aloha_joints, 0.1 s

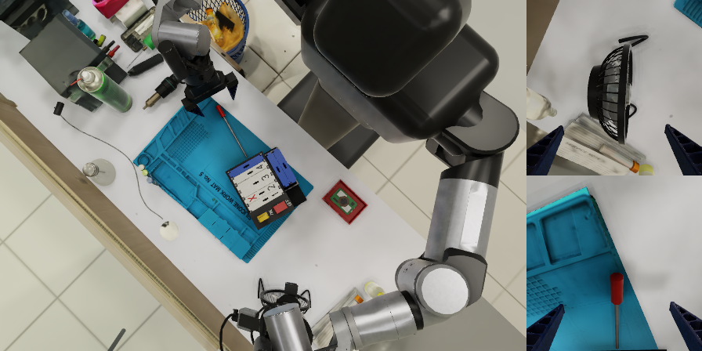R joints 7 -71 4 -126 -76 70 45, 239 -280 46, 7 25 -97, -96 28 0, 103. L joints -92 52 -75 -58 89 85 116, 517 258 171, 10 6 -99, -81 -57 -12, 99. Camera 352 21 1051, -6 -5 -100, -69 72 0
[-1.608, 0.902, -1.316, -1.004, 1.551, 1.483, 2.021, 0.96, 0.117, -1.231, 0.068, -2.197, -1.321, 1.228, 0.790, 0.99]

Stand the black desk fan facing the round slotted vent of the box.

[-1.600, 0.895, -1.319, -0.977, 1.548, 1.473, 2.044, 0.97, 0.117, -1.231, 0.068, -2.197, -1.321, 1.228, 0.790, 1.00]
